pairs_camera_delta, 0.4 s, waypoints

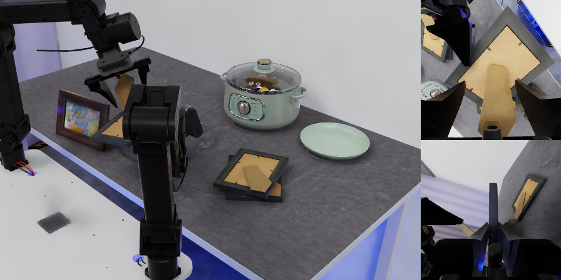R -135 -56 1287, -27 -45 85, 30 80 52, 13. L -203 -107 1280, 31 81 49, -95 31 8, 79. Camera 772, 1 -86 -50

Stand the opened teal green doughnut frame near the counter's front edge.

R: position x=+12 y=+19 z=-14 rotation rx=-16.9 ry=+12.5 rz=+14.3 grip=-13 | L: position x=-22 y=-25 z=+4 rotation rx=+0.8 ry=+0.6 rz=-1.6 grip=+1
